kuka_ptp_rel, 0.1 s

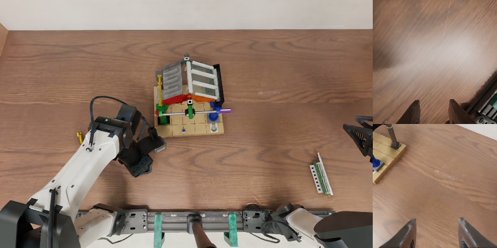R joints -57 81 81 -87 -54 -89, 237 -378 280, 71 38 -60, 50 -87 4, 35. L joints -17 81 48 -66 19 35, 163 156 75, -23 -27 -94, -70 -63 35, 25. Camera 62 32 784, 33 -1 -94, 0 -100 0

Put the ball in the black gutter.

R: PTP_REL {A1 -3.94, A2 -2.69, A3 -2.44, A4 0.09, A5 0.55, A6 0.52}
R: GRIP(34.0)
L: PTP_REL {A1 -4.14, A2 0.13, A3 1.06, A4 -0.68, A5 -2.24, A6 -0.61}
L: GRIP(24.4)
